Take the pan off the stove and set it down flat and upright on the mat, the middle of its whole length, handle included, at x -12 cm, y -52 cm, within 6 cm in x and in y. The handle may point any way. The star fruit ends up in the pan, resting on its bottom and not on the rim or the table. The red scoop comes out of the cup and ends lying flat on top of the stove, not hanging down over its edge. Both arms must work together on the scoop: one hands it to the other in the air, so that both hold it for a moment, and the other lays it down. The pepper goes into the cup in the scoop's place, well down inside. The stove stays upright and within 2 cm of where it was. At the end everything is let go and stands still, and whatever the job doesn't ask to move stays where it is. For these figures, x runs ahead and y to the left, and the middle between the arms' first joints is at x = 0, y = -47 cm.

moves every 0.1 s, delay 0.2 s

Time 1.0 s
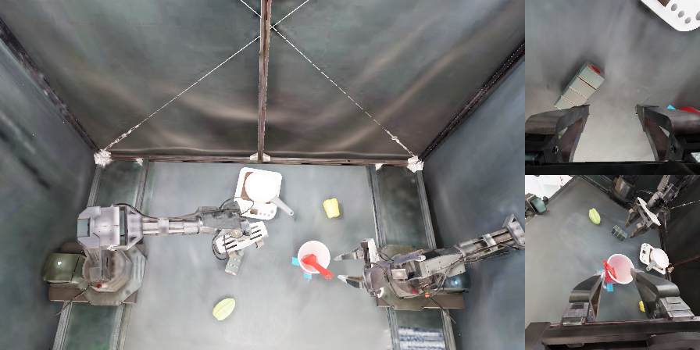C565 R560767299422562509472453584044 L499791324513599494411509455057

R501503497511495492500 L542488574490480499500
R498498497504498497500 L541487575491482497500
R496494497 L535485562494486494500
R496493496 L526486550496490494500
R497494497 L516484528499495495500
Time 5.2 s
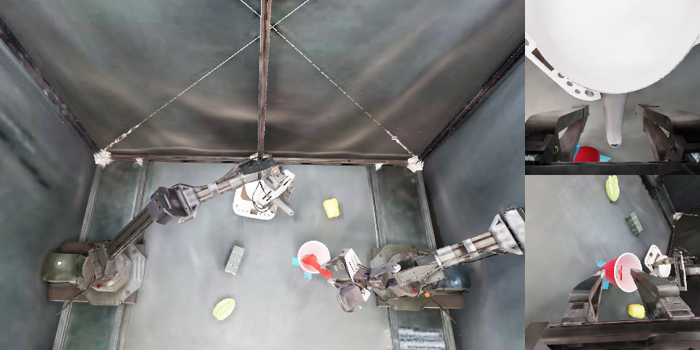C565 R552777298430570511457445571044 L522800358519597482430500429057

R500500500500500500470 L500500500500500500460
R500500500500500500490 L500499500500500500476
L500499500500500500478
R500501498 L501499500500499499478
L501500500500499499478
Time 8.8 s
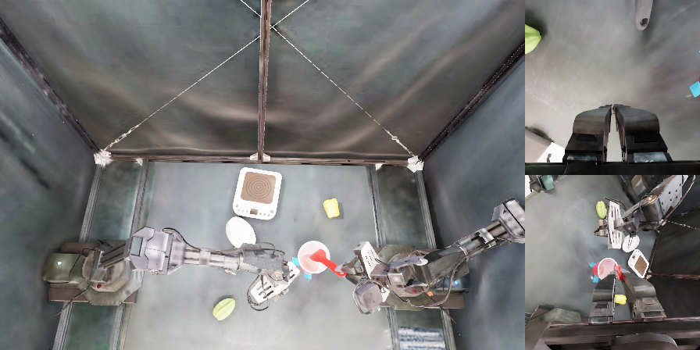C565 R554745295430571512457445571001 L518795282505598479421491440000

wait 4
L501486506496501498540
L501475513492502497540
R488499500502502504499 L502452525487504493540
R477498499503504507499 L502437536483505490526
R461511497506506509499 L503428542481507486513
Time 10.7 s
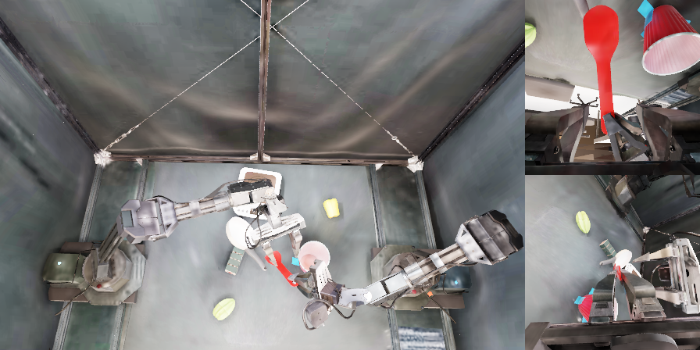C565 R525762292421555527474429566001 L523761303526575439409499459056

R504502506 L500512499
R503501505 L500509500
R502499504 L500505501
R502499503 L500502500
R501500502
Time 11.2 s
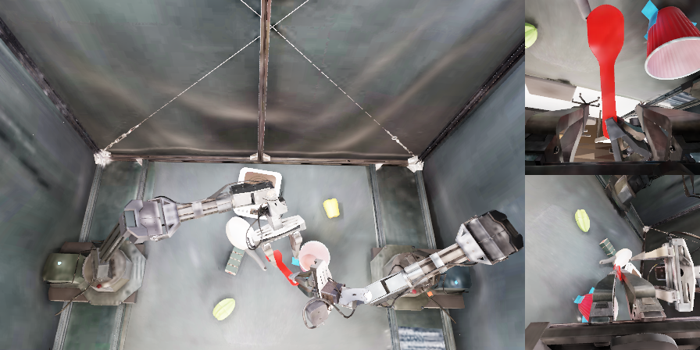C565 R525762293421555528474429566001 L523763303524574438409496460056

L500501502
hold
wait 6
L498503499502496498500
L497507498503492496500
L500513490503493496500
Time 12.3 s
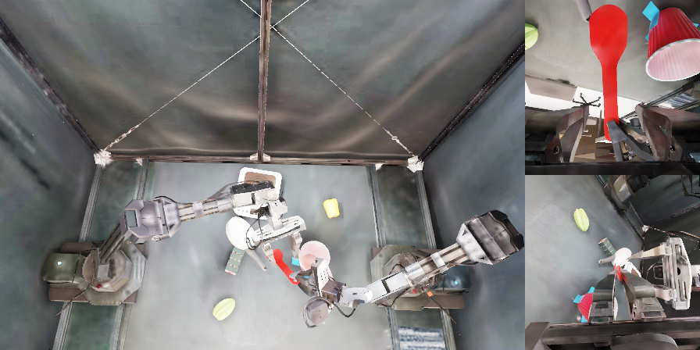C565 R525762293421555528475429566001 L523765303524575438409496459056

L504515482502497496500
L505516478
L504513479
L502508487
L500506492
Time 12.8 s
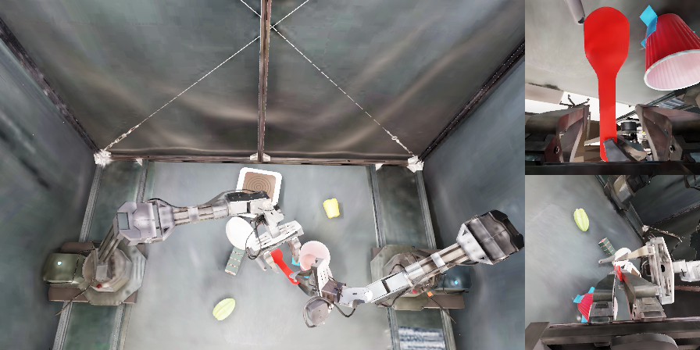C565 R525762293421555528475429566001 L525771299532575442412501453056

L498505495
L498504494
L498505496
L498502496
L499502497
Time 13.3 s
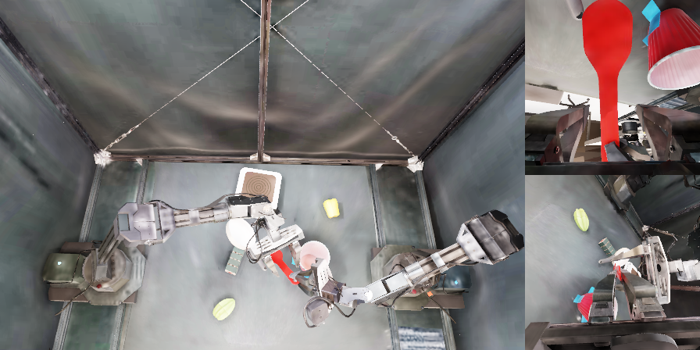C565 R526762293421555528475429566001 L525772298532575442412501453056

L499501497
hold
hold
hold
hold
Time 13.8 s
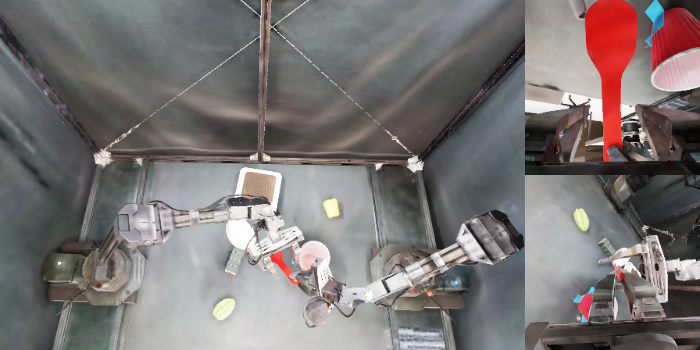C565 R526762293421555528475429566001 L524773297531575442412501453056

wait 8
L500500500500500500460
L500500500500500500460
L500500501500499500460
L500499500501500500476
L500500501501499500484
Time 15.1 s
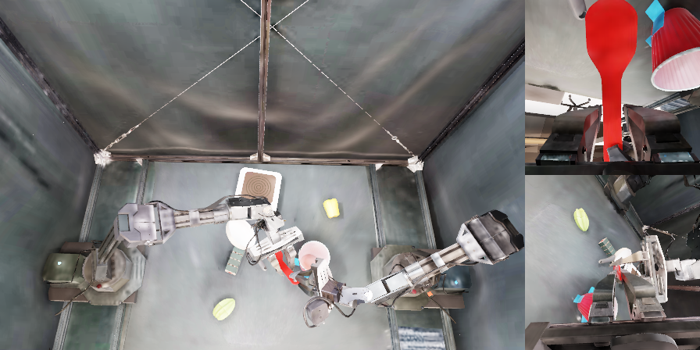C565 R526762293421555528475429566001 L524773297531575442412501453017

L501498501501500500484
L501499501501500500484
hold
hold
L501498500
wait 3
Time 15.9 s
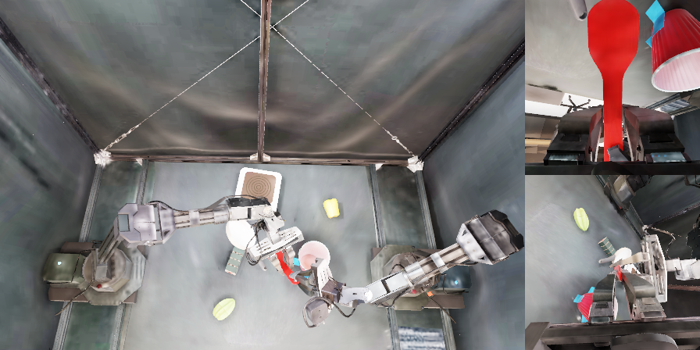C565 R526762293421555528475429566001 L524773297531575442412501453017

hold
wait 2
R500500500500500500540
R500500500500500500540
R500500499500499500535
R501500500500500500516
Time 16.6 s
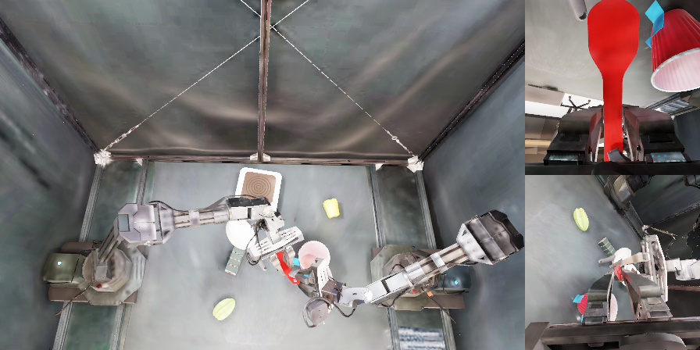C565 R525762293421555528475429566031 L524773297531576442412501453017

R500500500500500500505
hold
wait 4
R509494499499501500500 L493505507
R517488496499502499500 L486509513
R508484506487512496500 L480515537507499504490
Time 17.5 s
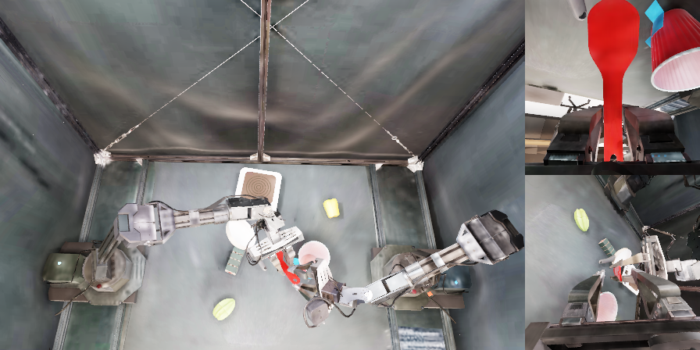C565 R526762294421555528475429566046 L524773297531575442411502454017

R497485516476522492500 L478516559513498506490
R484491526468528490500 L477517573517499508490
R480503528466529488500 L478516577519499509490
R479513524463527488500 L480516576520499510490
R478519521462526489500 L480520574520499511490
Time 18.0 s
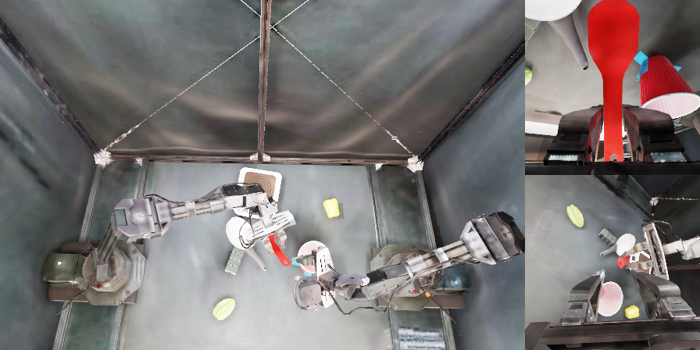C565 R526760301439574529490457590046 L517778319526586457411504454017

R478523520460525491500 L480522575520499513490
R478525519460525493500 L479522576519498513490
R478526519459525496500 L479522577519497514490
R478526519459525499500 L479521577519496514490
R477526519460525502500 L481528565516496513490
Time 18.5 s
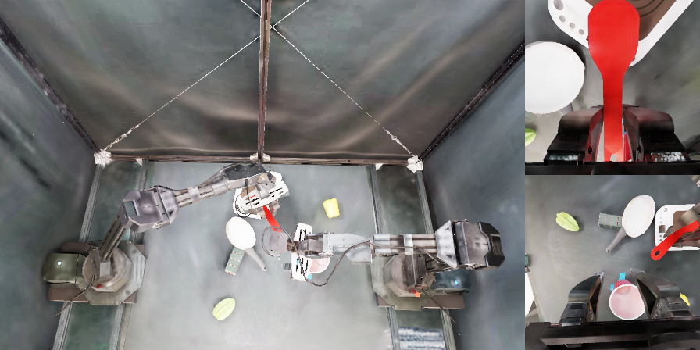C565 R520773311459591499524512596046 L510785350512598484411504455017

R476525521461526504500 L484534551513497510490
R475524522462527507500 L489536530508498507490
R475525523463529508500 L494535516504498504490
R478523515473523506500 L495527507502499502490
R481522505483515504500 L493521504
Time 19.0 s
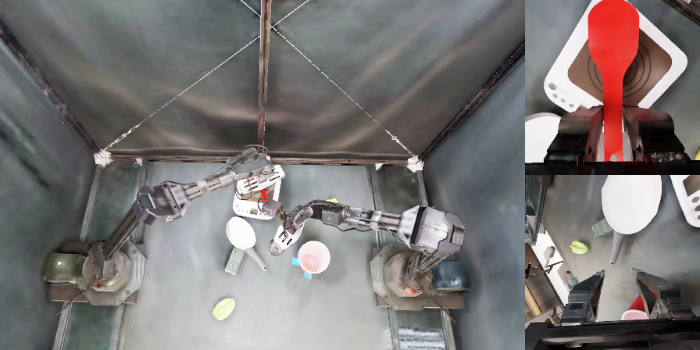C565 R511787319448578464553562558046 L506796368502600501412502453017

R487512499492507503500 L493514503500499503490
R493504498497503502500 L493511503500498503490
R497499498 L493510504500498503490
R498497497 L493508504500499503490
R499497498 L493508504500499503490
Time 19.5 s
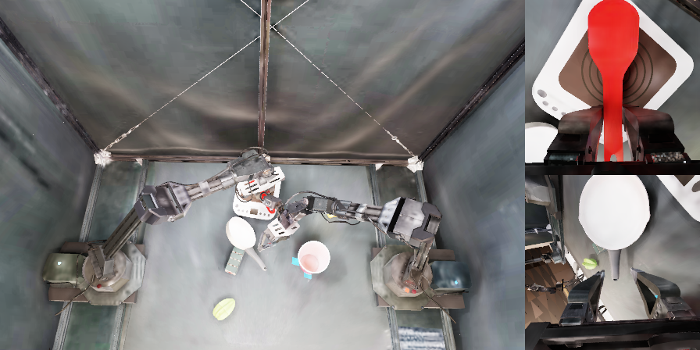C565 R507793321441571461558571540046 L506800368502600502412503453017

R499498497 L494507503
R499497498 L494504504
R500498499 L496504503
L497503502
R499498500 L498503500
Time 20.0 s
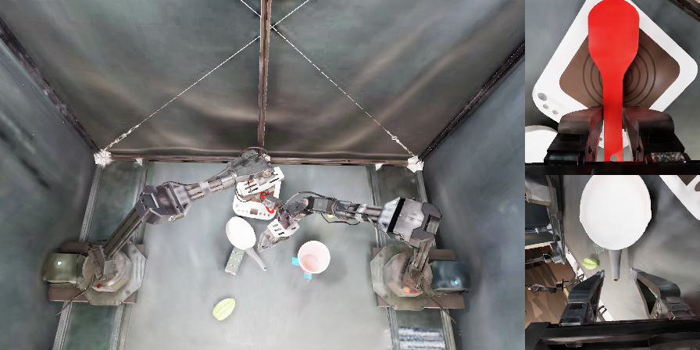C565 R507793321441570461558571540046 L505801369500600502412501453017

L498502499
R500498501
R500498499
hold
hold
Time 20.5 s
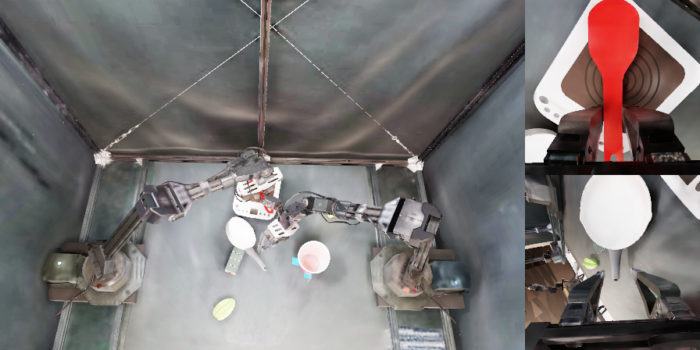C565 R507793321441570461558571540046 L504802369499600502412500452017

R499498500
hold
L501498500
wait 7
R494505497 L501499501501500500528
R489512493 L501498500501500500528
R483521488 L501499499500500500522
R478526486 L501499500500500499505
R481523489 L501488500
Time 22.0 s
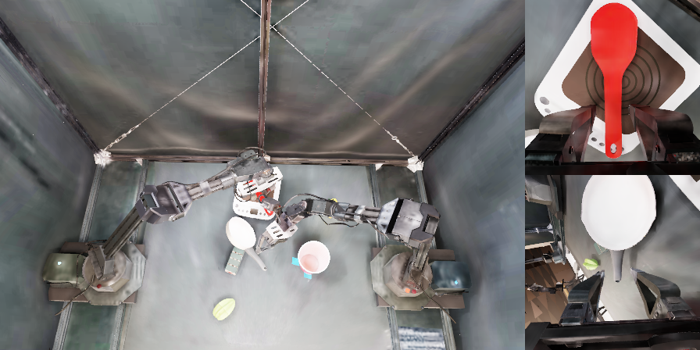C565 R504795318440570461557571541046 L504802369499600502412500452043

R485519492 L501477499
R491511497 L488465517
R495507500 L477457533500501499500
R498504501 L462462554
R499504501 L451471568
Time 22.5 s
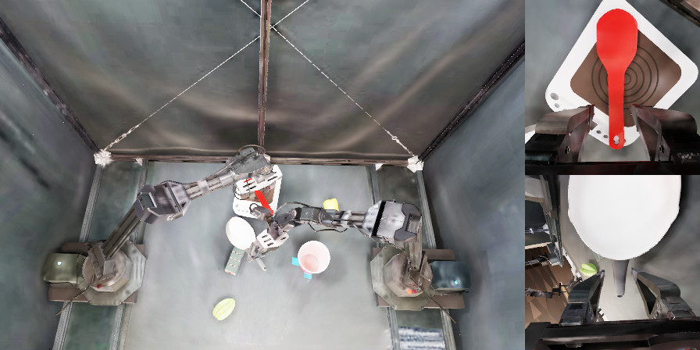C565 R499801315440570461557571540046 L501795371498600501411499454043

R499504501 L456479561501497498500
R499504501 L466483547502498498500
R499503501 L484487525
L496491510
L501492504
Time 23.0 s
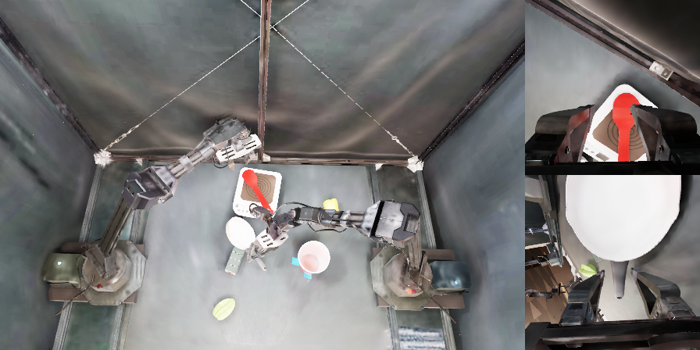C565 R498802315440570461557571540046 L484788394498600501413499451043

L502492503
L502493503
L501494503
L501494503
L501497501
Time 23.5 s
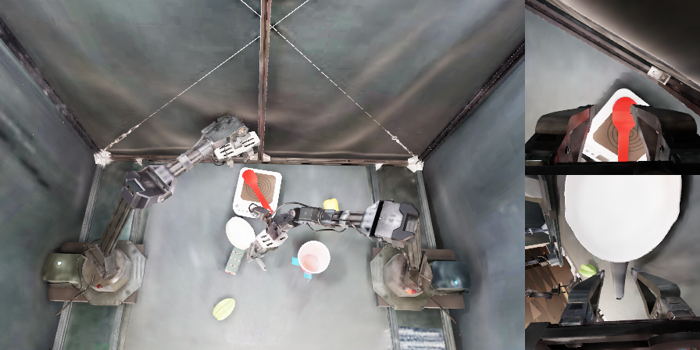C565 R498802315441570461557571541046 L484787394499600501412500452043

hold
hold
hold
R500499499500500500460
R500500500500500500460
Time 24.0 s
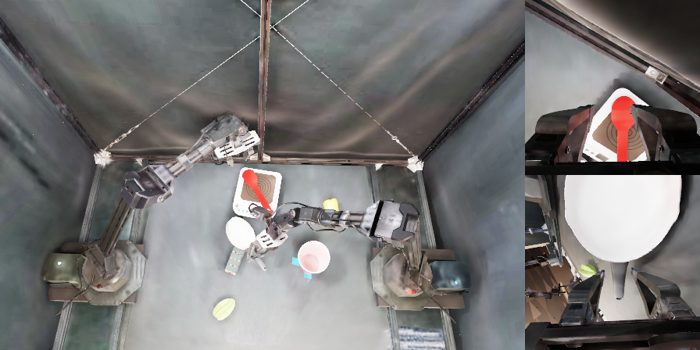C565 R498802315441570461557571541046 L485786394499600502412500452043

R500500500500500500467
R500499500500500501476
R500500500500500500476
R500500500499500500476
hold
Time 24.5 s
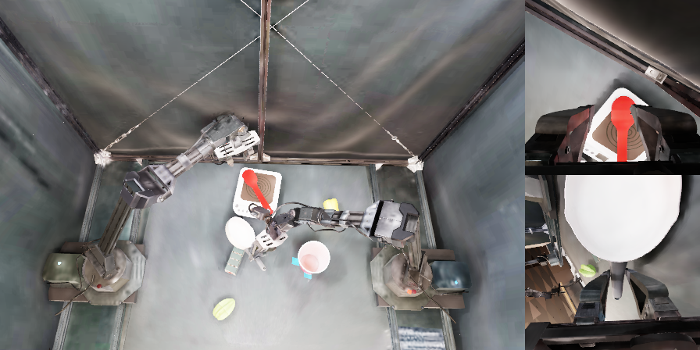C565 R498802315440570461557571541024 L485786394499600502412500452043

hold
hold
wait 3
R501494501
R503487501
R505475504
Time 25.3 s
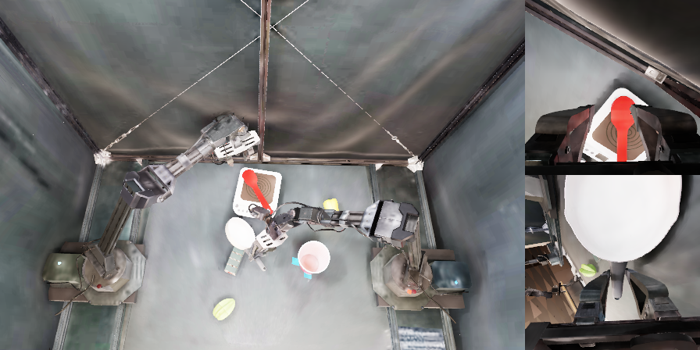C565 R498802315441570460557572540024 L485786394499600502412500452043

R506463506
R511460496500499498490
R516462485500497494490
R520473468501495489490
R522483455501493486490
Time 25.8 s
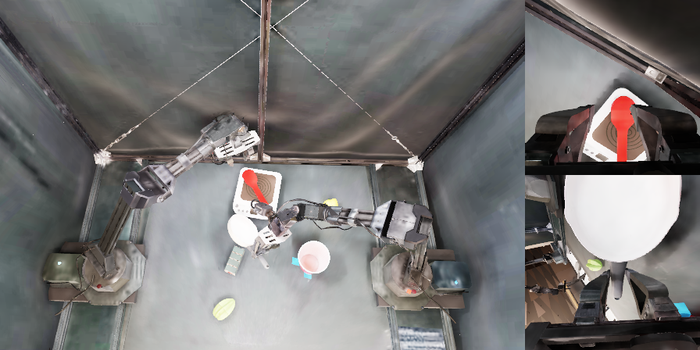C565 R502791314444572459561570538024 L485786394499600502412500452043

R523493448503492483490
R524499449505492482490
R523503450508492482490
R522505452510492483490
R521506453512492485490
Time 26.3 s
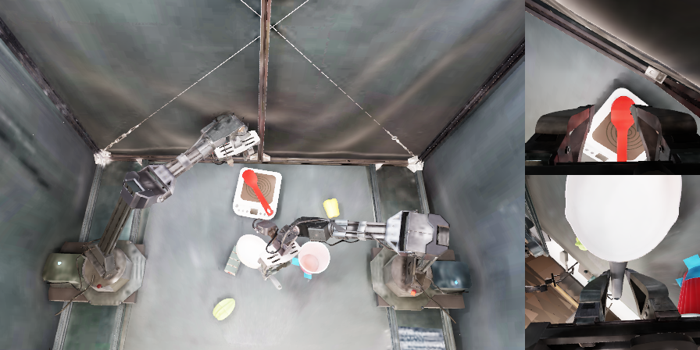C565 R513790294470585457575549545025 L485786394499600502412500452043

R521509453514493485490
R521512453517494487490
R522515454519493488490
R522517455520493491490
R522516456522494493490
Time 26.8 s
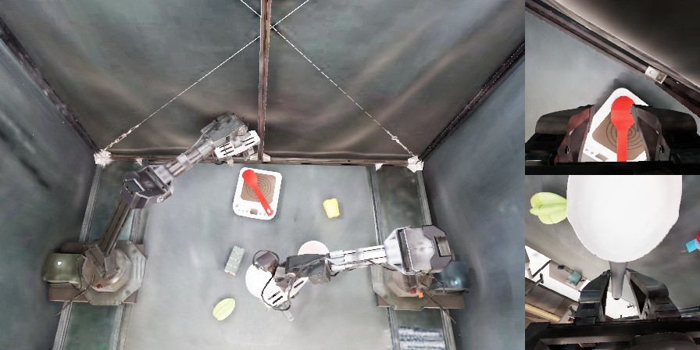C565 R522794273495597475580519557025 L485786394499600502412500452043

R517513465519495497490
R513510472515495499490
R506506486509497501490
R501503496505499501490
hold
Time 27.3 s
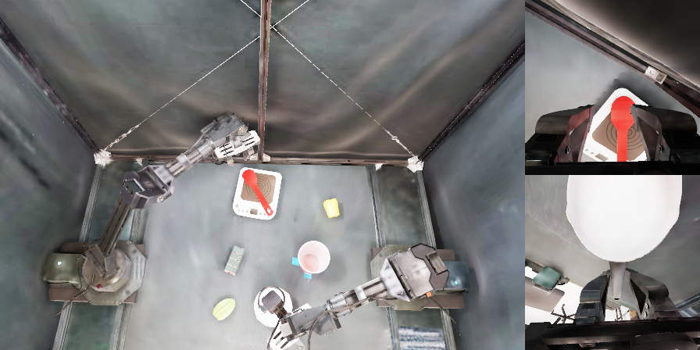C565 R529799258502600498577499564025 L485786394499600502412500452043

hold
hold
hold
hold
hold
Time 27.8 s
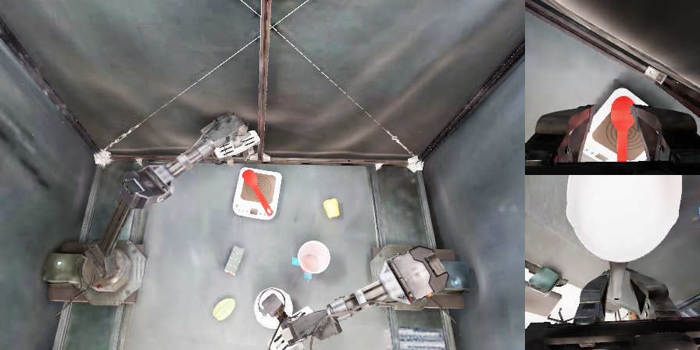C565 R529799258501600500577499564025 L485786394499600502412500452043

hold
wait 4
R500506500
R500513500
R501522501
R503526501
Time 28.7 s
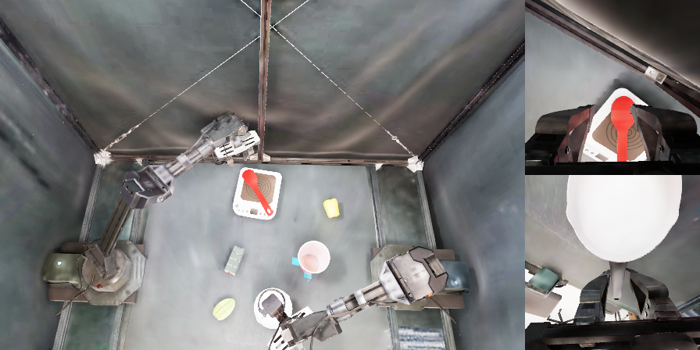C565 R528800258501600500577499564025 L485786394499600502412500452043

R505523503
R506517503
R506510502
R506506502
R506505502
